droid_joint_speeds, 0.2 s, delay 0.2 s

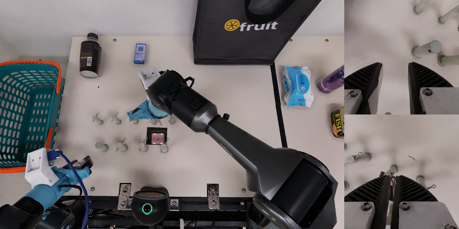R joints 45 110 -90 2 63 24, 291 31 98, 12 18 -98, 39 -91 -12, 7. L joints -24 27 -12 9 48 -45, 144 257 61, 54 -10 -84, 25 -93 27, 32. Camera 107 -24 691, 29 1 -96, 1 -100 -1

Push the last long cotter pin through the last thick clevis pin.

[0.22, 0.15, -0.24, -0.02, -0.01, 0.93, 0.97, 0.00, 0.00, 0.00, 0.00, 0.00, 0.00, 0.65]
